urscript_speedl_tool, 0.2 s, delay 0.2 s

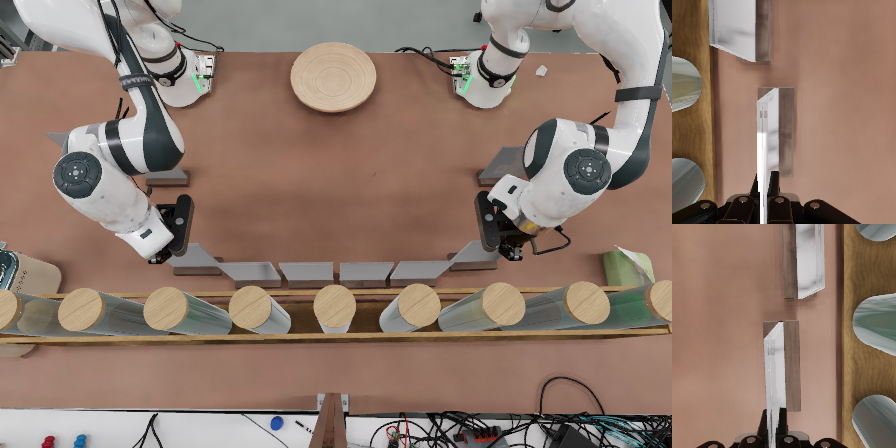R -384 825 252, -1 100 -3, 0 -3 -100, 7. L 382 832 263, 1 100 0, -3 0 100, 7. Camera 1046, 0 94 35, 100 0 0

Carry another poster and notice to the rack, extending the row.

speedl(in_tool([0.017, 0.022, 0.044, -0.02, -0.01, 0.02]), a=5) # right
rq_move(254) # right
speedl(in_tool([0.019, -0.020, 0.043, 0.00, 0.00, 0.00]), a=5) # left
rq_move(255) # left
